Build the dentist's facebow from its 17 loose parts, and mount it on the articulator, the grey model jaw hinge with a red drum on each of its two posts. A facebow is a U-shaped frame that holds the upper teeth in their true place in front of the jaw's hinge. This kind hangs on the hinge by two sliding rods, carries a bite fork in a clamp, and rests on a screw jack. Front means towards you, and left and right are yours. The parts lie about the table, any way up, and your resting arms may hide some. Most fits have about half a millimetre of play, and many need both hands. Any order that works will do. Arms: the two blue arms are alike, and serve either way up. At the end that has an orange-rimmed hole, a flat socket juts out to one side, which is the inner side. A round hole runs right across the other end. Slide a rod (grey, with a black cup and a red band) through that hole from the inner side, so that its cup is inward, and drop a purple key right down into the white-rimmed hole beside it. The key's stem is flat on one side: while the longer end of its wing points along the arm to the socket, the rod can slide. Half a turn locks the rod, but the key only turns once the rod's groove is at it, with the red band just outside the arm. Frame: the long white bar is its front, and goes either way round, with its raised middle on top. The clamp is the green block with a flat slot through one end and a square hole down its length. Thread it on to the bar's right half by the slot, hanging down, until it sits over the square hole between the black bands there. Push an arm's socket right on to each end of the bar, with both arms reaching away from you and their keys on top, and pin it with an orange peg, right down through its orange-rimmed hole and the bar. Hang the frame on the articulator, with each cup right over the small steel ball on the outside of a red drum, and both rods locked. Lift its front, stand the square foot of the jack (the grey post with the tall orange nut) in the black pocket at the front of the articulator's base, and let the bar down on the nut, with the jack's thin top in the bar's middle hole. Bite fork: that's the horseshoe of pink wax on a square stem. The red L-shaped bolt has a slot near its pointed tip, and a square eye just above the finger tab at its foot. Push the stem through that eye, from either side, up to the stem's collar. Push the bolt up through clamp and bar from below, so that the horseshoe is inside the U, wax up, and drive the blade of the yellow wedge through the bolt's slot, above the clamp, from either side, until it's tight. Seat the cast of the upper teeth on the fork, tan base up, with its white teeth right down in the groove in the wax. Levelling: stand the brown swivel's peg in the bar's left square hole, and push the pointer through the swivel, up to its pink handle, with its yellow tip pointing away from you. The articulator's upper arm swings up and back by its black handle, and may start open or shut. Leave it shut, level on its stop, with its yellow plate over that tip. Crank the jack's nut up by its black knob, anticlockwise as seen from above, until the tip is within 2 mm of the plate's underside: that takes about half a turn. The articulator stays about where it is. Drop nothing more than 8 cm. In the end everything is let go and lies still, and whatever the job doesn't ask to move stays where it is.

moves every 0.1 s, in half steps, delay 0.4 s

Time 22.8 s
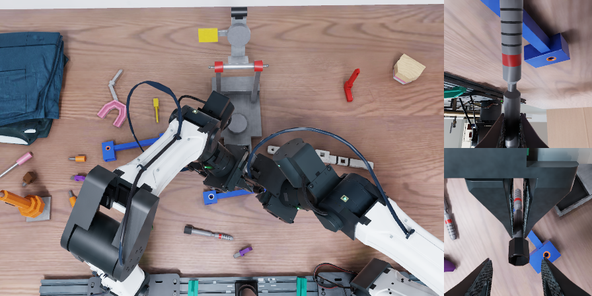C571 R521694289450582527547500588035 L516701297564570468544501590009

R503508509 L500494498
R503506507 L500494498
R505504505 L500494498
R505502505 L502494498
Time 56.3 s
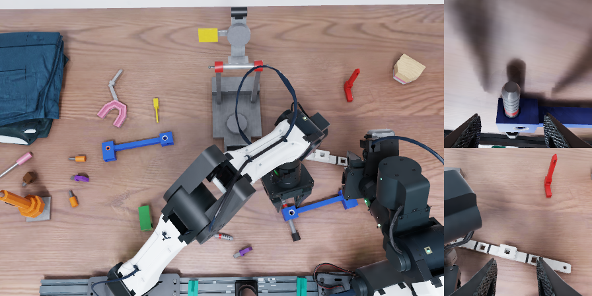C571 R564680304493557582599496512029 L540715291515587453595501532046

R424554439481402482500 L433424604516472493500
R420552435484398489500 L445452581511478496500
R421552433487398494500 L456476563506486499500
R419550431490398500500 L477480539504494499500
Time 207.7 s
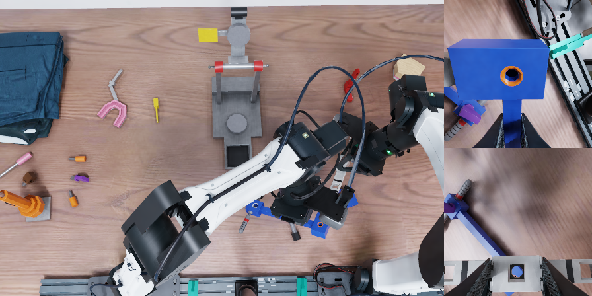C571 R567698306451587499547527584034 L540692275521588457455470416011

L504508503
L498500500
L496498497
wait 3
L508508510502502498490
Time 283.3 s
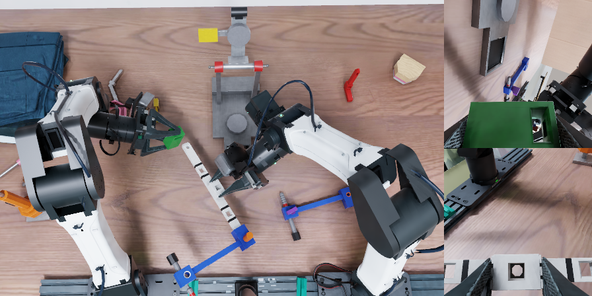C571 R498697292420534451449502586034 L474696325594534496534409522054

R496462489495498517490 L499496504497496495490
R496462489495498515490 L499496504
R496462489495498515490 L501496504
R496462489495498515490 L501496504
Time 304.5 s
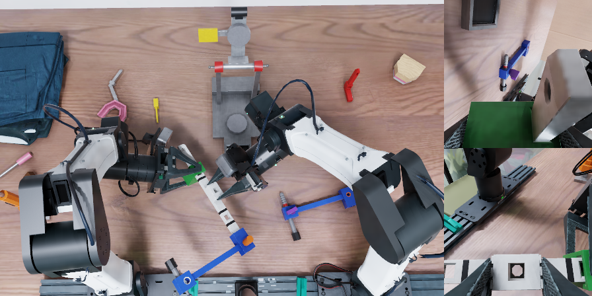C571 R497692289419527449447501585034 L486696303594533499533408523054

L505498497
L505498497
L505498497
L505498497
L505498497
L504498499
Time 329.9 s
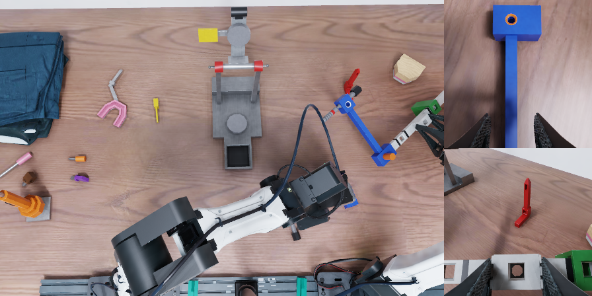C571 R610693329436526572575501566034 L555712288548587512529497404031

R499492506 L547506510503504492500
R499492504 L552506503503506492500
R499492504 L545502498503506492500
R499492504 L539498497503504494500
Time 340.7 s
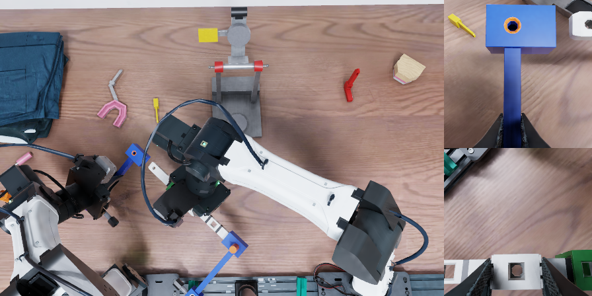C571 R487690283470590469428500569034 L445700302557561555572496431011

R502502502 L500496502
L500496502
L499496504
L500496502
L500496502
L511490506509504497490
L525484511513506496490
L525484507513506496490
L524488500509504497490
L519492495505504497490
L517494495501504496490
L513496498
L512496500
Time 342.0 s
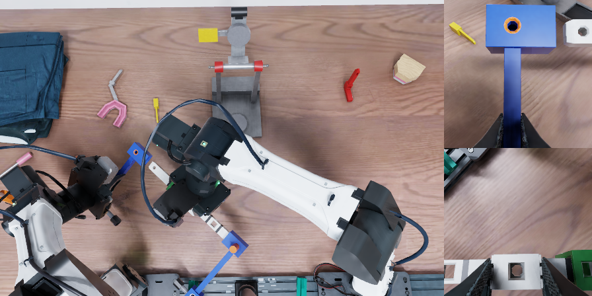C571 R487690283470590469428500569034 L446698302558558558572498430011

L504504499498500498490
L499510496494498499490
L499510496
L498506498
L500506498
L500506498
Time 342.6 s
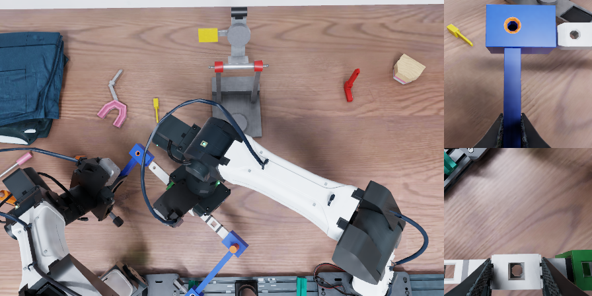C571 R487690283470590469428500569034 L447699301558557558572497431011

L500506498
L500506498
L500506498
L500506498
L500504500
L500504500
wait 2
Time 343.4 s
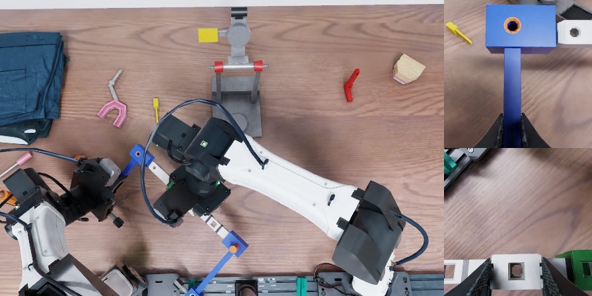C571 R487690283470590469428500569034 L447699301558558557572497431011

L506502501500504500490
L509502504
L508502501
L508502499500504500490
L506502501
L506502501
L506502501
L506502501
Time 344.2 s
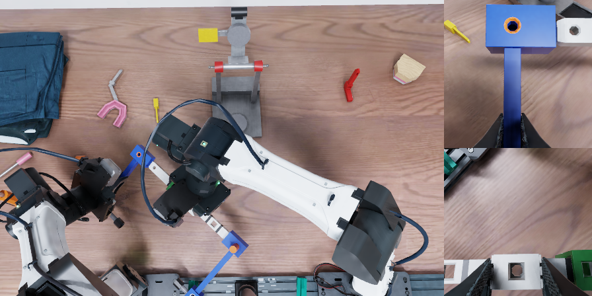C571 R487690283470590469428500569034 L448699301558558557572496431011

L502502498500502500490
L498502498500498498490
hold
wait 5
L507496497502502502490
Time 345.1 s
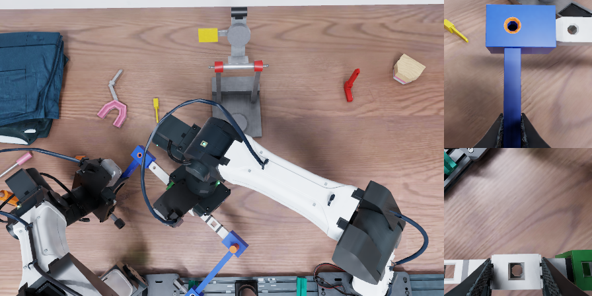C571 R487690283470590469428500569034 L448700300558558556572495430011

L515492497504506503490
L516492493504506503490
L514490492505504505490
L516492491504504503490
L516492491504504503490
L514494492
L511494494
L507498497502502500490
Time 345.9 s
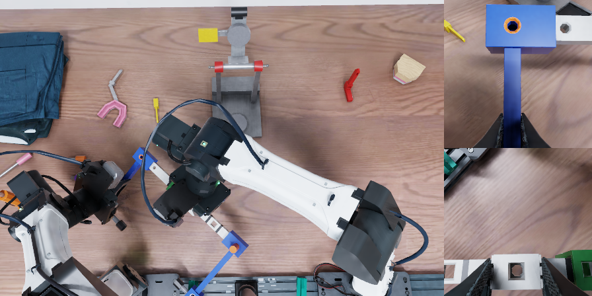C571 R487690283470590469428500569034 L449699299558558557572496430011

L501500496500500500490
hold
hold
L504500499
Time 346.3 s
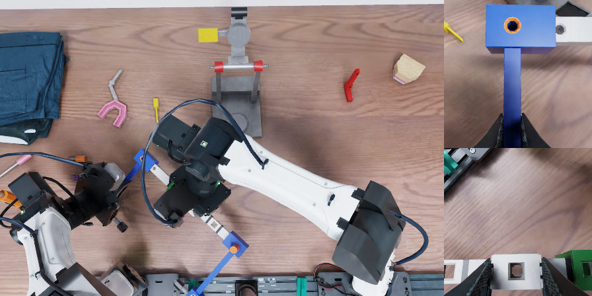C571 R487690283470590468428500569034 L450700299558559557572496430011

L504500499
L504500499
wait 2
L512496492
R500498500 L521494487502502502490
L524494482
L526494480
R501498518506502501490 L532494479505506497490
R501498537511504504490 L540492479509512496490
R500498535511504504490 L535492486507512495490
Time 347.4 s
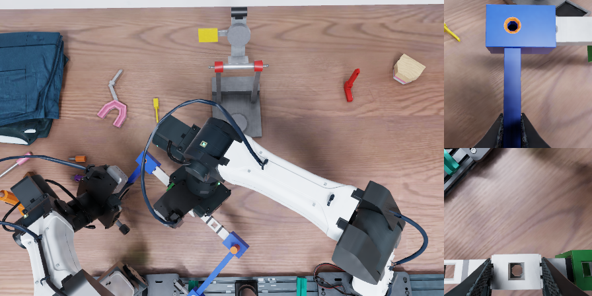C571 R487690283470590468428500569034 L452700297557559557572497431011

R498498534511506504490 L532490490507512495490
R502506513502504500490 L514484501509508497490
R508518489495502495490 L496478509509502504490
R508516491494502497490 L496478509509502504490
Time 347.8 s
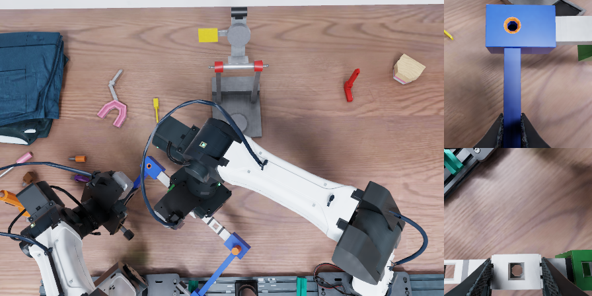C571 R488690282471590467427502568034 L453700295556560558573498432011

R509516496 L498478510508502501490
R502508500498502500490 L506490501504504499490
R495498503502502502490 L511500494499504494490
R495498503 L511500494499504494490
R495500503 L511500494499504494490
R495500503 L511498496501504496490
R497500504 L506498499
R498500502 L504500499
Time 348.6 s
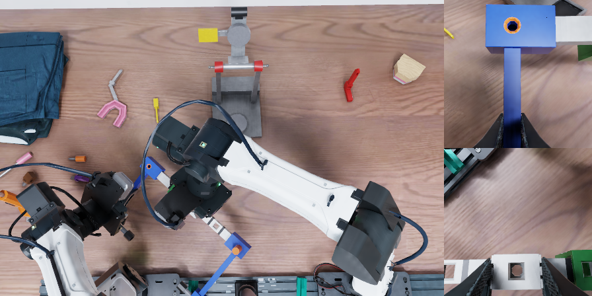C571 R488690282472590467427502568034 L453700294556560558573497432011

hold
hold
hold
hold
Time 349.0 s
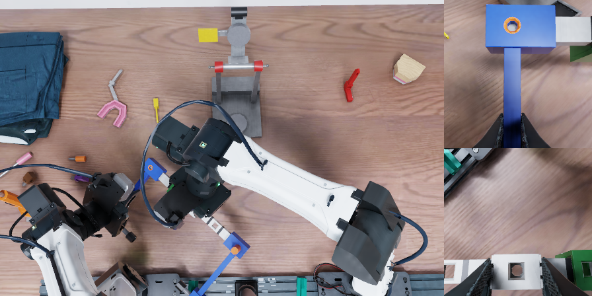C571 R488690282471590468427501569034 L455700293557559557573495432011

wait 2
R505508497498500498490 L507498497502504502490
R509518494497500495490 L511496496503508505490
R506508513502502498490 L520494491506510501490
R502496535510506502490 L529492487509512497490
R502496535509506504490 L528492489509510497490
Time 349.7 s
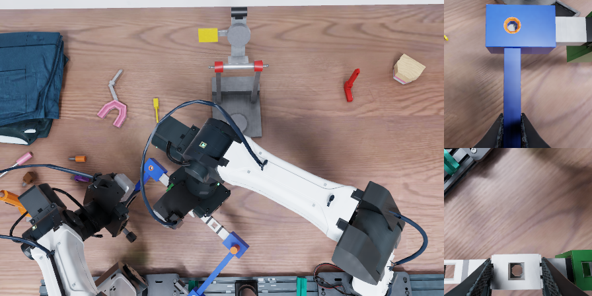C571 R487690283470590468427500569034 L455700293558559557572496431011

R502496535509504504490 L526492490509510496490
R506506511502502498490 L508484503508506501490
R512516488495500495490 L490478512509500506490
R512516492495500495490 L487478514509500506490
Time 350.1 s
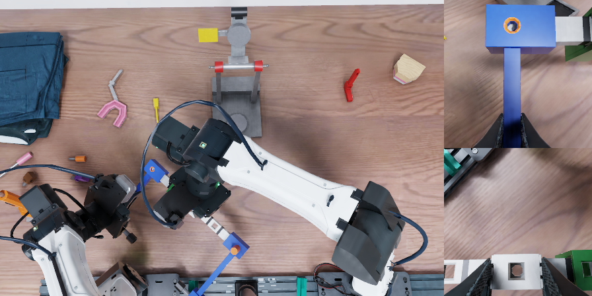C571 R488690282471590468428501569034 L455700293557560557572497431011

R513516494497500495490 L489478514509500506490
R506506499498500498490 L497488506504500501490
R500496502500500500490 L505498497501500496490
R500496502 L504498499
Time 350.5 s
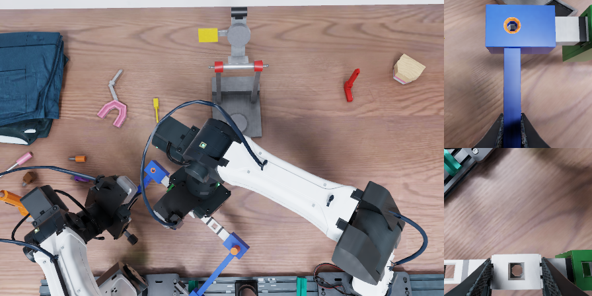C571 R487691282471590468427501569034 L455700292557560557572496431011

R500496502 L504498499
R500496502 L504498499
R499496504 L504498499
R499496504
R499498504
R497498504
R497498504
R497498504
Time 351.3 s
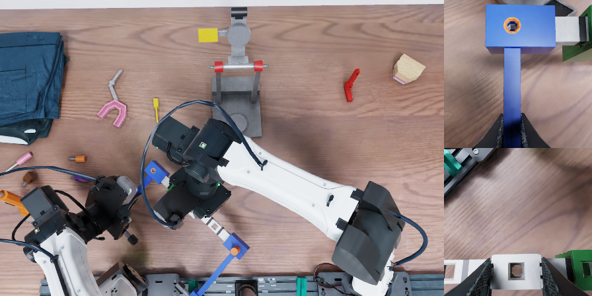C571 R488690282471590467427501569034 L456700292557559556572496431011

R497498504
R497498504
R497498504
R497498504
R498496524508502503490 L515496497505508497490
R498494544513506504490 L528496493509514496490
R493490552517508505490 L532498490509518496490
R488486557521512508490 L539498487509520494490
R494498554521506508490 L537496488511520496490
R505512552521502506490 L537496488511520496490
R501516551515500505490 L535496488509520496490
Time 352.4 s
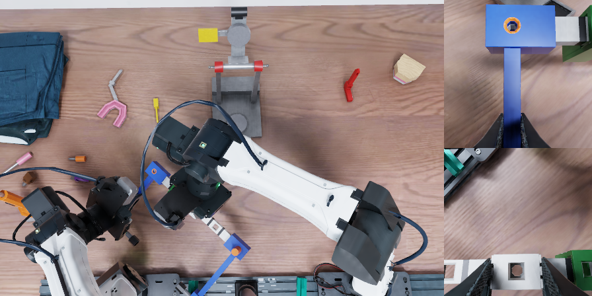C571 R488690282472590467428503569034 L456700292558559556572495431011

R494518554510496502490 L534496490511520496490
R488512545508500499490 L534492490511520494490
R481510537506502499490 L534492492511520494490
R490508523508504501490 L511484504514512501490
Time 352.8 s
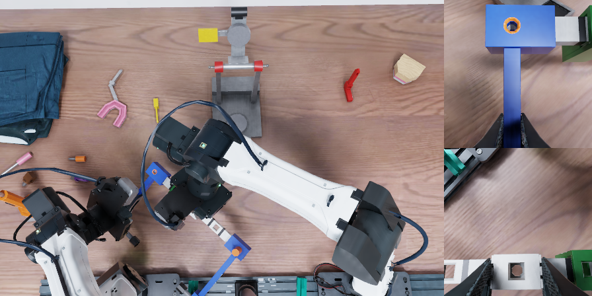C571 R488691281472590467427502569034 L456701291558559556572495431011

R499508508509502506490 L489476518515504509490
R504510499506502503490 L484474521515502509490
R514512490500502498490 L482472523513502508490
R516508491 L486472520513502506490
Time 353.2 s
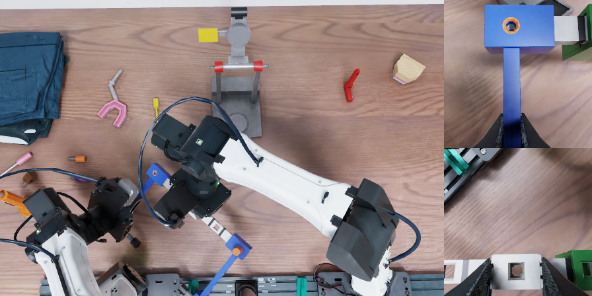C571 R488690281474590464427506568034 L457701291558560555572493431011

R516508493 L486472520513502506490
R509500497500502498490 L496482511508502501490
R502490502504502501490 L501492504504502499490
R500490502 L501492504
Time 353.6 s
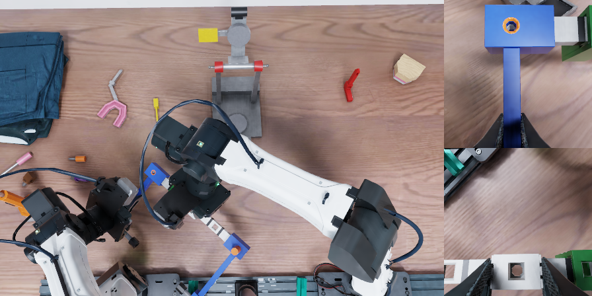C571 R488691282472590465427503568034 L456701291557561556573495432011

R502490502 L501490504
R502490502 L501490504
R502490502 L501490504
R502490502 L501490506
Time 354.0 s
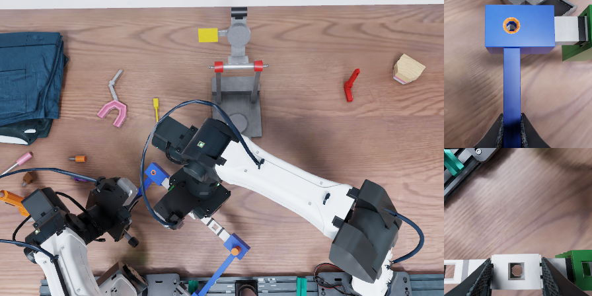C571 R488691282472590466427503568034 L456701291557561556573495432011

R502490502 L501490506
R502492502 L501490506
R502492502 L499492506
R502494502 L499492504
R502494502 L499494504
R500494502 L497494504
R500494502 L499494504
R500496502 L497494504
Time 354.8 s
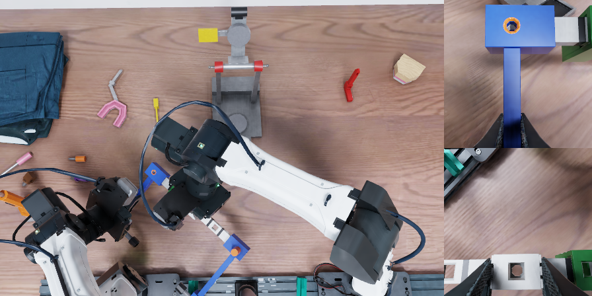C571 R488691282472590466427503569034 L456701291557560556573494431011

R499496504 L497494504
R502496502 L499494504
R500496502 L499494504
R499496504 L497494504
R502496502 L497494504
R500496502 L498496502502500500490
R500496502 L500500498500500500490
R501496504 L500500498500500500514
R501496504 L500500498500500500512
R500496502 L500500500500500500509
R496492497497498506490 L494504501
R495492495495498507490 L492506501
R495492495495498507490 L492506501
R495492493495498507490 L492506501
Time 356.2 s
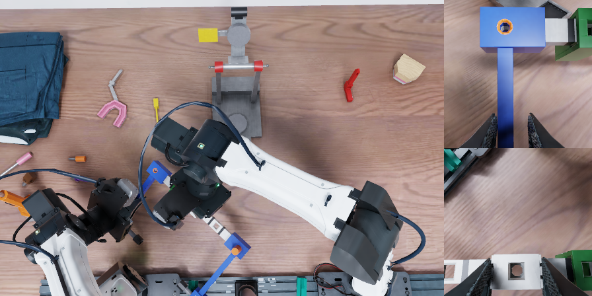C571 R489691283473591469428503570034 L457700291559558556572494431022

R495492493495498507490 L492506501
R495492495495498507490 L492506501
R495492493495498507490 L494506501
R495492493495498507490 L494506501
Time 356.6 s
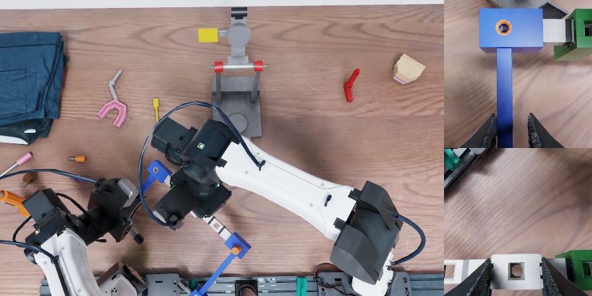C571 R489691283473591469428503570034 L457700291559558556572494430022

R495492493495498507490 L494506501
R495492493495498507490 L492506501495498503500
R495492493495498507490 L492506501495498503500
R495492493495498507490 L492506501495498503500
R495492493497498506490 L492506501
R497492493497496506490 L492506501
R497492495497496506490 L494506501
R497492495497498506490 L494506501
R495492495499494506490 L478490498501498508500
R497492495499492506490 L464474496504500511500
R496492497501494504490 L459468491504502513500
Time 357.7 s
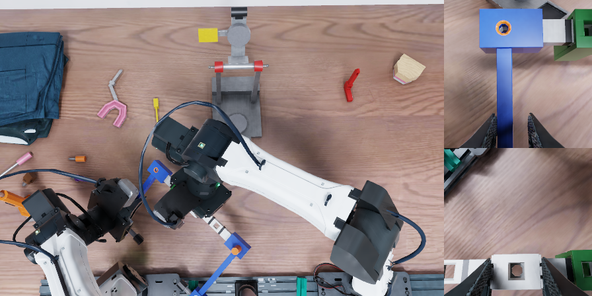C571 R489691283473591468429503570034 L457700291559558556572494430022

R500494500 L457470490507504516500
R529508519503520496490 L457474492505506519500
R556520539504542491490 L456476494504510523500
R587514548502560488490 L455480510490520531500
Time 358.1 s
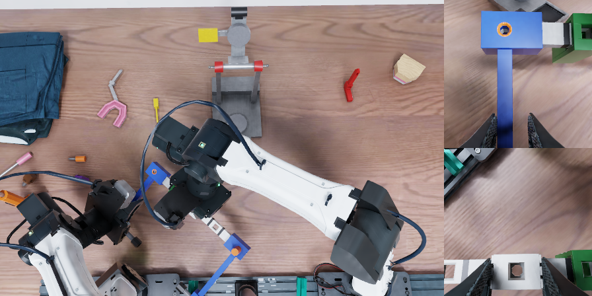C571 R488691282471590467427502568034 L455697289560558556572491432022

R599504550502570488490 L455486522479530537500
R604492543502572488490 L448498539466536551505
R608488542502570490490 L441512546458538562505
R613486537500566490490 L430524550455536571506
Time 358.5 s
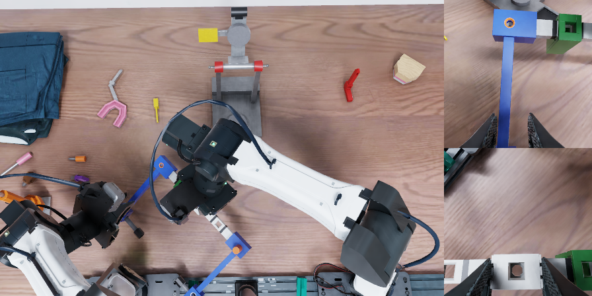C571 R494693286466590473439501579034 L451692288559560554570495429022

R616486533498562489490 L421532553456534577500
R615484529498556489490 L415538552458530584500
R615482525498550489490 L411538553464530589500
R616482523497542491490 L407538556469530592500
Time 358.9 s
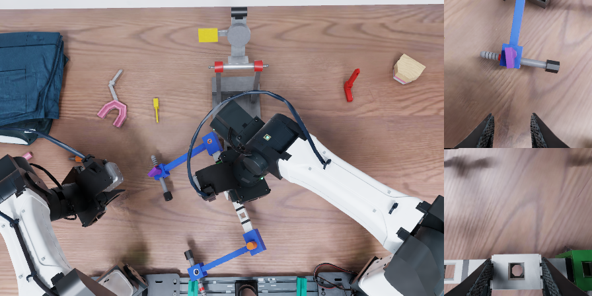C571 R511690292461591488472501596034 L446690295553579530550499413028

R614480523499536492490 L402536560476532597500
R609470528503532494490 L401544551478532598500
R606460533507528495490 L403550543480530600500
R602458533507524497490 L407546544485526595500
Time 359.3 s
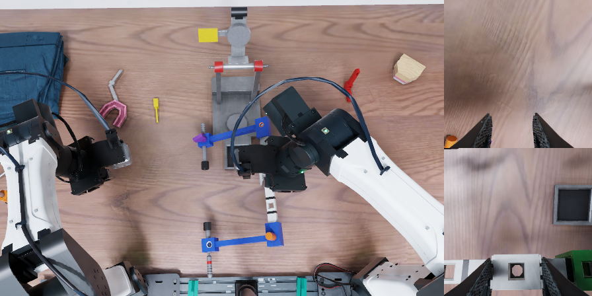C571 R529685297460592500503501600034 L439696304524597505529497404029

R598454532506520501490 L411540541490524590500
R597458536504516501490 L424538525490518576500
R597464538500512500490 L434534515493512564500
R595466539500510500490 L453518504492506545500
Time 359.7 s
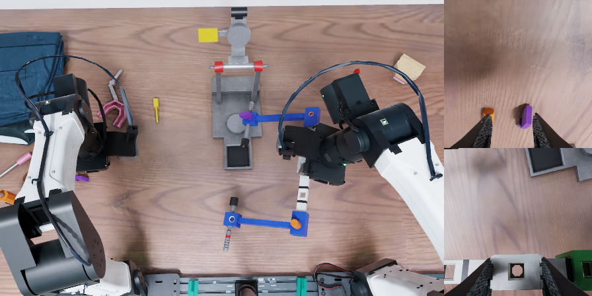C571 R547680300462592509525501597034 L429705314483598498511500401029

R596472544500508500490 L465504500494502531500
R597474548500504502490 L473494501496500522500
R596474552500502502490 L479496502499500518500
R586486566499494504490 L481496503499500516500
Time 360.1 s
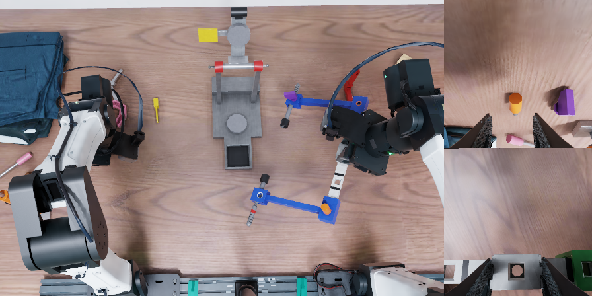C571 R565673305464592516541500591034 L422713318457590499501500400029

R576496577499490504490 L483498503499498516500
R526522590499478506490 L483498503499498514500
R485542597499470506490 L483498503499498514500
R444558585497468508490 L485498503499498514500
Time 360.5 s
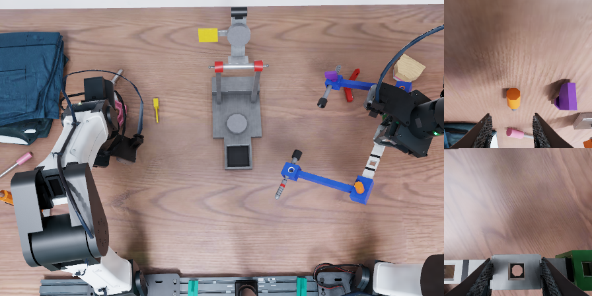C571 R582668313465592520549500587034 L421712318454589499500499400029

R419564579497470508490 L485498503499498514500
R405564564495472507490 L485498503499498514500
R404564558495474505490 L485498503499498514500
R417556546493480505490 L485498503499498514500
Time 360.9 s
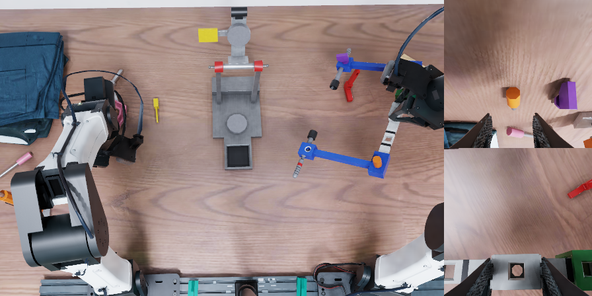C571 R586673328462591516542501591034 L421712317454589499500499400029

R429548534493484505490 L487498504500498512500
R456530520493492503490 L489498502500498510500
R475516514496494501490 L492498501501498506500
R484492507502496502490 L489498496501494504500
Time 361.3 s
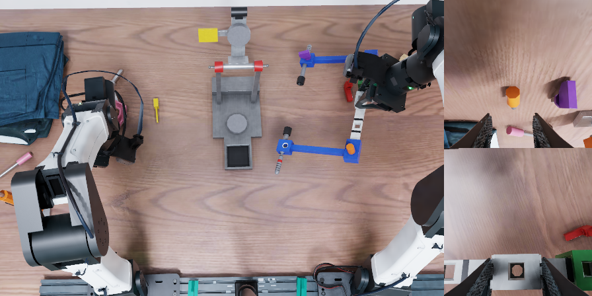C571 R572683338459591510528502596034 L420712318452588498500498400029

R486476501504496501490 L486500489502490502500
R486480499 L487500492502490502500
R486480501 L489500492502492500500
R486482501 L491500494500494500500
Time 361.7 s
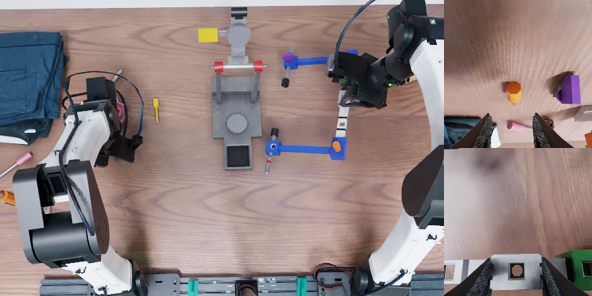C571 R569685339458590508525503597034 L419712318449586498500498400029

R486484501 L491500494500494500500
R486484501 L491500494500494500500
R486484499 L491500494502494502500
R486484499 L491500494502494500500
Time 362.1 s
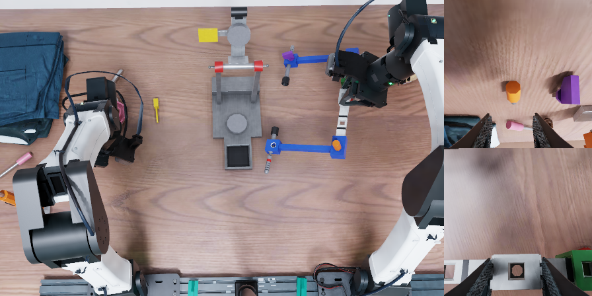C571 R569685340458590509526502597034 L419712318449586498501498400029

R486484499 L491500494500494500500
R486484499 L491500494500494500500
R486484499 L491500494500494500500
R486484499 L491500496502494500500
R486484499 L491500496502494500500
R486484499 L491500494500494500500
R488486500 L491500494500494500500
R492490499 L491500494500494500500
R494492499 L492500497502494500500
R494492499 L491498496502494500500
R494492499 L492500497
R494492499 L492500497
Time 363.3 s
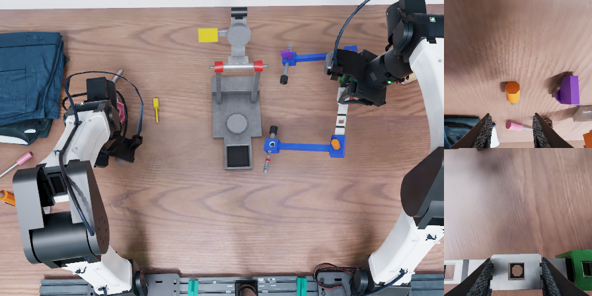C571 R568684340458590509525502597034 L419712318449586498501498400029

R494492499 L492500497
R496494499 L493500495
R498496500 L493500495
L494500497
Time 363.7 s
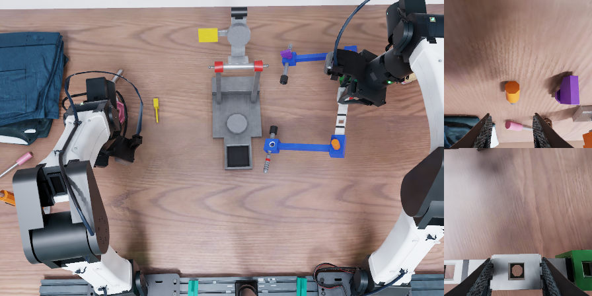C571 R568684340458590509524502597034 L419712317449586498502498400029

L494500497
L494500497
L496500497
L496500497
